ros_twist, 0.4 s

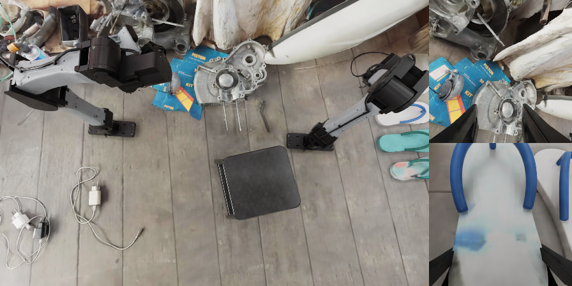R 263 -760 37, 12 -77 -62, -99 -17 2, 75. L 161 170 334, 79 -12 -61, 34 -74 59, 46. Camera -204 -29 890, 19 1 -98, 7 -100 0

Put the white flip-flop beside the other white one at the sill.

right_twist: {linear: {x: -0.001, y: -0.004, z: -0.016}, angular: {x: -0.01, y: 0.01, z: 0.00}}
right_gripper: {position: 0.035}
left_twist: {linear: {x: 0.000, y: 0.000, z: 0.000}, angular: {x: 0.00, y: 0.00, z: 0.00}}
left_gripper: {position: 0.046}
